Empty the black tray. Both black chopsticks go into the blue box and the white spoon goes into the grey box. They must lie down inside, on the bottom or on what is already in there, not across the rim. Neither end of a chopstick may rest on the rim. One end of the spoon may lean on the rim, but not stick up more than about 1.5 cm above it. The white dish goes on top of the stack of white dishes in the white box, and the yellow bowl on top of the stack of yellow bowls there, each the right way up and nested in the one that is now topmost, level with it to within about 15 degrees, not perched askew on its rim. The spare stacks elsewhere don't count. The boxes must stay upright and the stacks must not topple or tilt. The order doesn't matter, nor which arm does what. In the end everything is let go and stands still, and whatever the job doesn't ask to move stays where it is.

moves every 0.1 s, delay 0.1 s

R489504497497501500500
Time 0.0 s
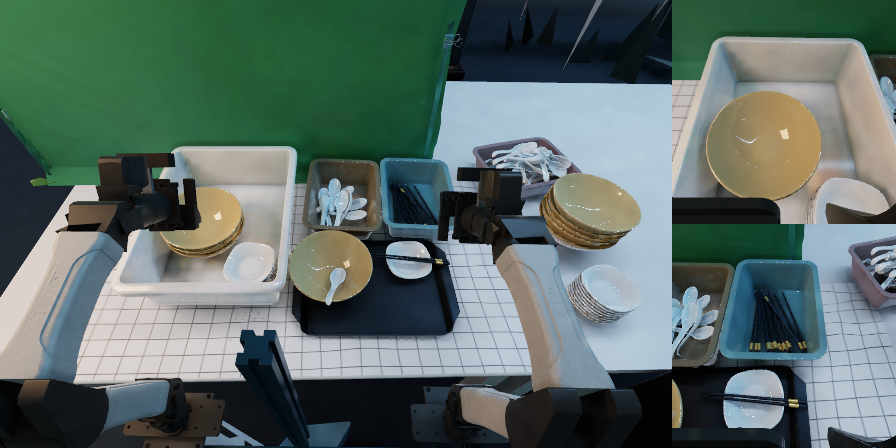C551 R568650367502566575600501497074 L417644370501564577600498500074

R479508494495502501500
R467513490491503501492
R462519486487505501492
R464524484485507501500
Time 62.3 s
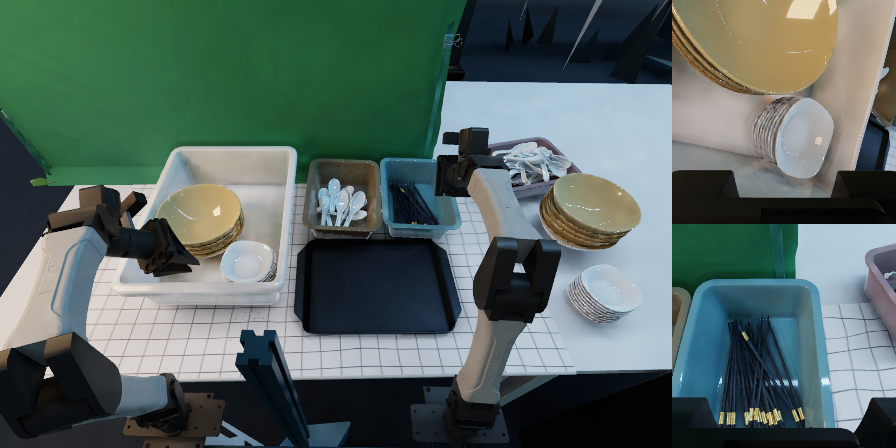C551 R576667412504572569600501494040 L423660350543580543576442531024

hold
hold
hold
hold
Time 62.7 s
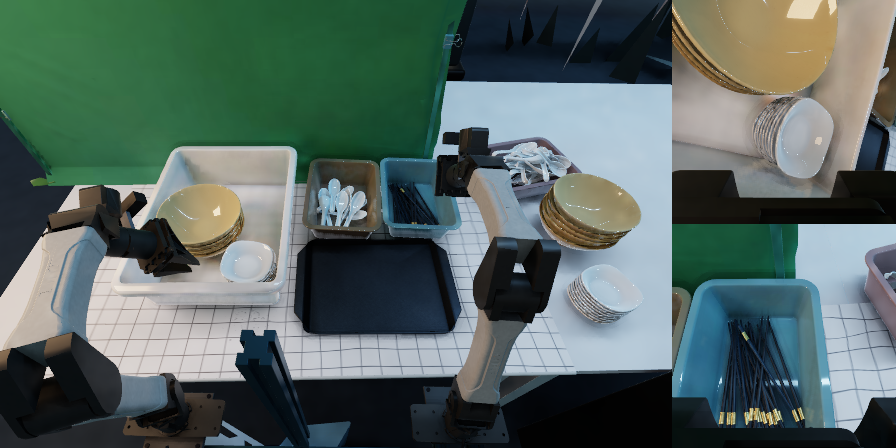C551 R576667412504572569600501494040 L423660350543580543576442531024

hold
hold
hold
hold
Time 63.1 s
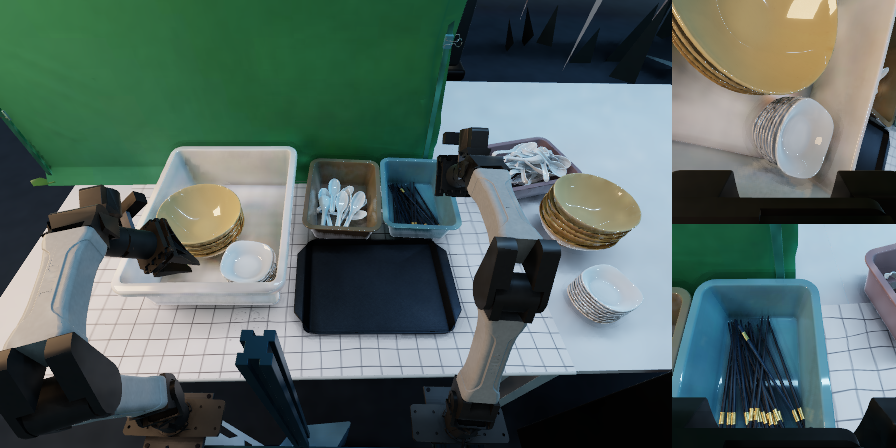C551 R576667412504572569600501494040 L423660350543580543576442531024

done
